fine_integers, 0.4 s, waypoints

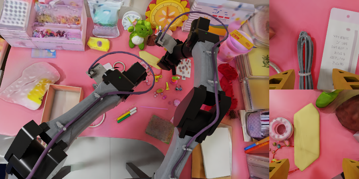R 514 -293 55, 26 40 -88, 87 -49 3, 65. L 369 -55 58, 32 25 -92, 67 -75 3, 42. Camera 169 -63 755, 27 -14 -95, -4 -99 14
51422,-29343,5493,-24554,-14484,-6446,6523,36886,-5535,5788,-27659,-10664,-5985,4210

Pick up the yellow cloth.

50851,-28668,5118,-24091,-14177,-6307,6422,36568,-4914,5045,-27218,-10491,-5977,4168
